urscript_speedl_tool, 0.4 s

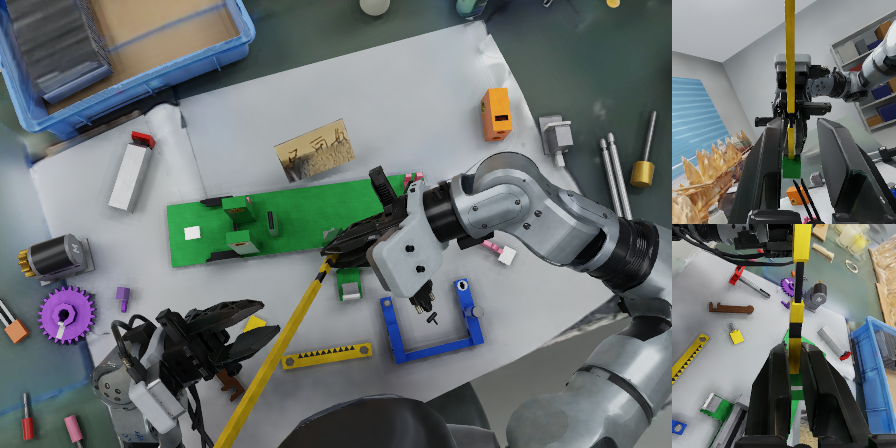R -1 591 76, -84 47 -26, -47 -41 78, 7. L -67 562 12, 84 -46 29, 50 44 -75, 22. Camera 824, 0 98 18, 100 0 0

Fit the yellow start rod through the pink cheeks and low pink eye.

speedl(in_tool([0.002, -0.010, 0.007, 0.04, 0.01, -0.07]), a=5) # right
rq_move(255) # right
speedl(in_tool([0.000, -0.002, -0.001, 0.01, -0.01, 0.01]), a=5) # left
rq_move(190) # left
